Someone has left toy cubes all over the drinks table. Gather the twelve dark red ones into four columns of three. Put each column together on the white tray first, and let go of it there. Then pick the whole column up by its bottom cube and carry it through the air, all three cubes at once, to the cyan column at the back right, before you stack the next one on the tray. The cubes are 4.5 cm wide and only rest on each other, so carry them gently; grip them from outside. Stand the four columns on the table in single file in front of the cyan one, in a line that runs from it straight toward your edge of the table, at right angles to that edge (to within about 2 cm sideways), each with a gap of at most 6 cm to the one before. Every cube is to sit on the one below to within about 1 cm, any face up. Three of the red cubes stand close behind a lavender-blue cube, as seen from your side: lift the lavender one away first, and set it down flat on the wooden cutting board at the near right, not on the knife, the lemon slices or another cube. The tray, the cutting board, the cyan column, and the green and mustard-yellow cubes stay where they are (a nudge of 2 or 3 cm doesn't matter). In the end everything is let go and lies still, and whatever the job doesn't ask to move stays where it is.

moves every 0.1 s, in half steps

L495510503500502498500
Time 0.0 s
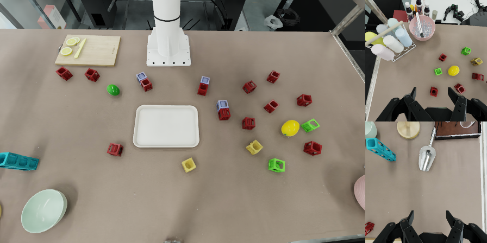C566 R281629337500600500400500498088 L683610336500599484401499490088

L480534513503506496500
L459572530507514493500
L433612555512524490500
L407648581514534486500
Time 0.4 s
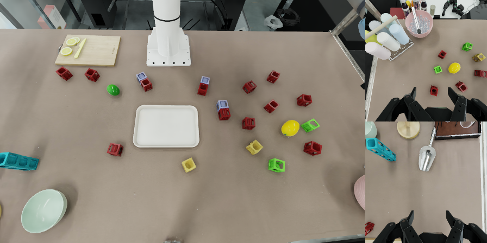C566 R281629337500600500400500498088 L679617339502599487400501495088

L386674610517542484500
L369688640516550486500
L395644616512540490500
L390640637511544492500
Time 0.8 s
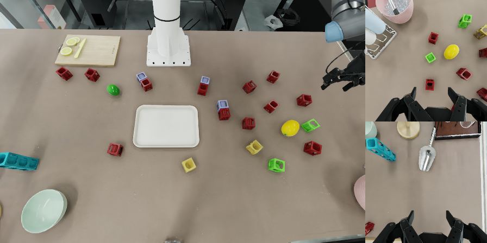C566 R281629337500600500400500498088 L665638353506600493401507513088

L387630655511548496500
L380626680510552498500
L375614697510554502500
L405580658508542503500
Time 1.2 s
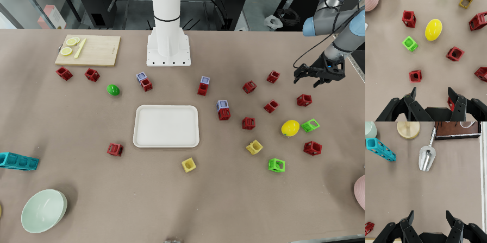C566 R281629337500600500400500498088 L651654373507600496406508534088

L411562656507540505500
L419544647507536509500
L425532644509534509500
L434522630506530511500
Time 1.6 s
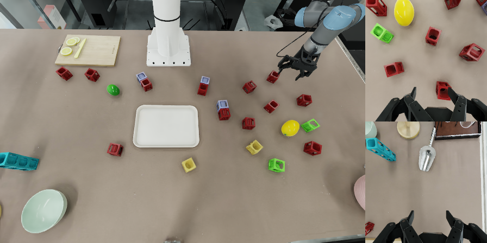C566 R281629337500600500400500498088 L641661391503600498412504548088

L450512600507522509500
L468504566503514507500
L480500537501508504500
L489500519
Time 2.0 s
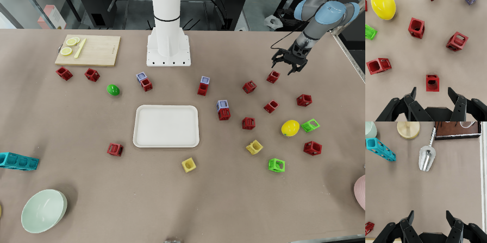C566 R281629337500600500400500498088 L636662401500600500416500555088

L495500509
L497500504
hold
hold
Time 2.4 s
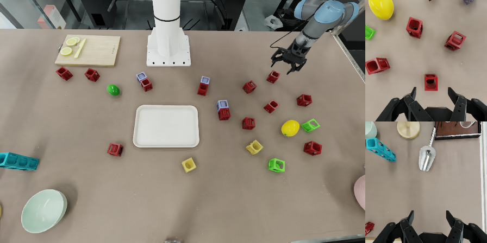C566 R281629337500600500400500498088 L636662402500600500417500555088

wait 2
R508502489
R533506456501498504500
R577512408500496510500
R638522353500494516500
